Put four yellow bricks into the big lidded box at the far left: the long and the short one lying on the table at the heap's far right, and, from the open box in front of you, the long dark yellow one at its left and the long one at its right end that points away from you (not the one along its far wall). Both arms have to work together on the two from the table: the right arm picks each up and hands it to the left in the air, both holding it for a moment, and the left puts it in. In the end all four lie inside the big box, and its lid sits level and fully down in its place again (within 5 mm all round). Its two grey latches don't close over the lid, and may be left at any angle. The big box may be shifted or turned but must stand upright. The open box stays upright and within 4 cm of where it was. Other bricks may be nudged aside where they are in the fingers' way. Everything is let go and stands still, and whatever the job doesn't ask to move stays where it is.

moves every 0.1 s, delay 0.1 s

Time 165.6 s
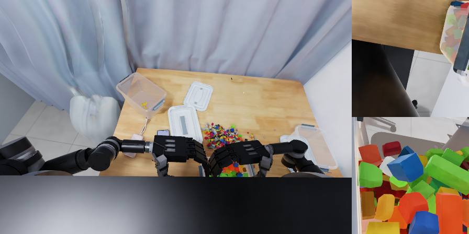C560 R572688277453495412431564533106e647646239 L505668277549505413433439459107e369642275 E500560

R502500499
R502500499
R502500500
R502500500
R503500500
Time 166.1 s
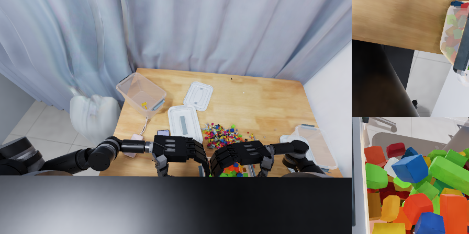C560 R573688277453495412431564533106e647646239 L505668277549505413433439459107e369642275 E500560

R503500500
R502500500
R502500500
R503500500
R503500500
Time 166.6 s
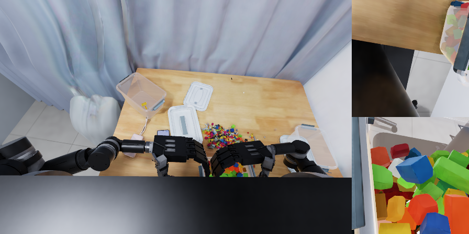C560 R575688277453495412431564533106e648645239 L505668277549505413433439459107e369642275 E500560

R502500500
R502499500
R502499500
R502500499
R503500499
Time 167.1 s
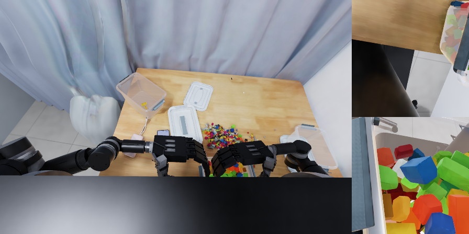C560 R576688277453495412431564533106e648645239 L505668277549505413433439459107e369642275 E500560

R503500500
R502500500
R502500500
hold
hold
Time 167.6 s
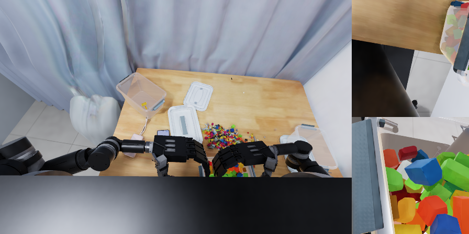C560 R577688276453495412431564533106e649645239 L505668277549505413433439459107e369642275 E500560

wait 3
R501500501500499500500
R501500502500498500500
R500501502500498500500
R500501502500498500500
R500500502500498500500
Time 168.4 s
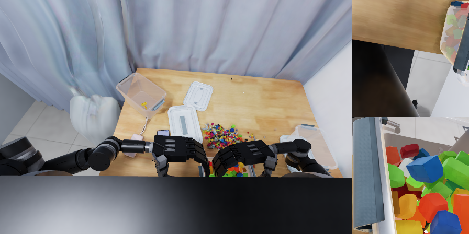C560 R578688277455495411430564532106e648645241 L505668277549505413433439459107e369642275 E500560

R500500502500498500500
R500501502500498500500
R500501502501497500500
R500500502
R500500502500498500500
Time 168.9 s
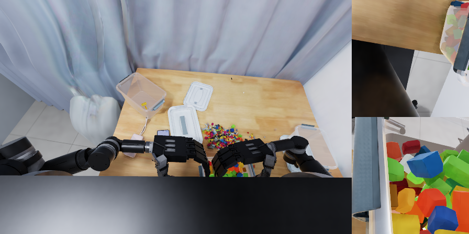C560 R578689278459496409429564529106e647645245 L505668277549505413433439459107e369642275 E500560

R501501501
R500501502500498500500
R500500502
R500500503500498500500
R500501502500497500500
